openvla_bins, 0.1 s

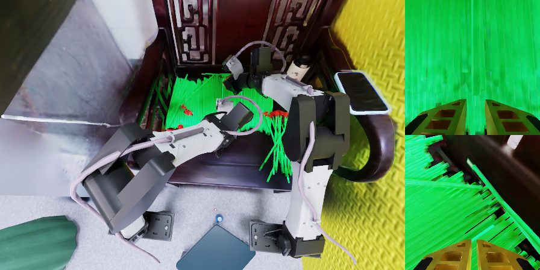R 101 -229 697, -58 -23 78, 62 -75 24, 3. L 75 -39 643, 7 -21 97, 100 8 -6, 15. Camera 613, -4 -37 -93

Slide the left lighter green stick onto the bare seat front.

128 128 128 128 128 128 7 128 128 128 128 128 128 40
